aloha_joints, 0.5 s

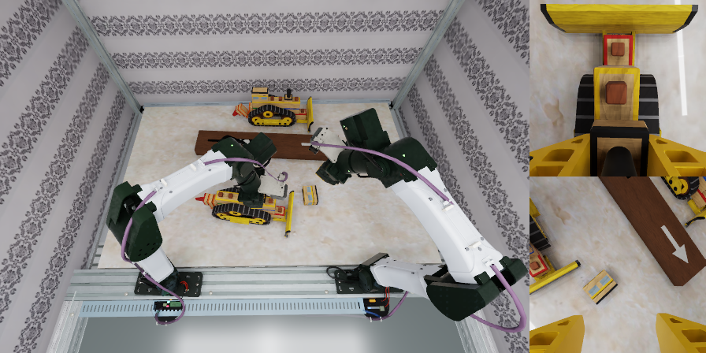R joints 27 71 82 -66 -2 -27, 263 -162 272, 49 30 -82, 76 -61 23, 46. L joints -44 100 86 -66 11 51, 224 22 141, -3 -26 -97, -99 15 -1, 31. Camera -102 2 848, 49 1 -87, -1 -100 -1
[-0.764, 1.737, 1.508, -1.155, 0.200, 0.890, 0.33, 0.466, 1.235, 1.439, -1.159, -0.037, -0.470, 0.49]

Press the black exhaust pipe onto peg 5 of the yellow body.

[-0.758, 1.732, 1.507, -1.144, 0.201, 0.890, 0.00, 0.466, 1.235, 1.439, -1.159, -0.037, -0.470, 0.49]
